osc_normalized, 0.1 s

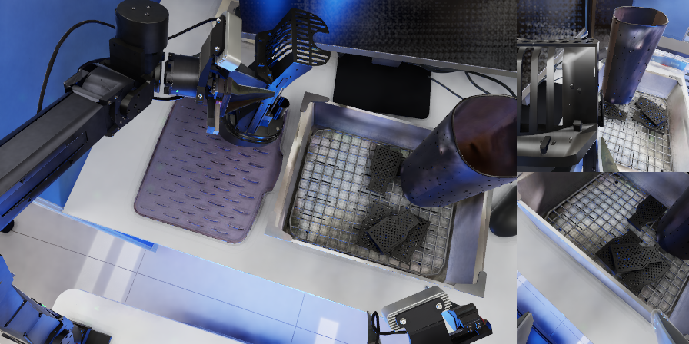R 208 -198 152, 63 38 -67, 63 -76 17, 88. L 447 79 238, 26 -94 -24, -95 -30 13, 12. Camera 165 -1 771, 28 9 -96, 29 -96 -1

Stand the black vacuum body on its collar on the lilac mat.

[0.014, 0.013, 0.031, -0.047, 0.008, 0.060, -1.00, 0.019, 0.034, -0.090, -0.009, -0.042, -0.013, 1.00]
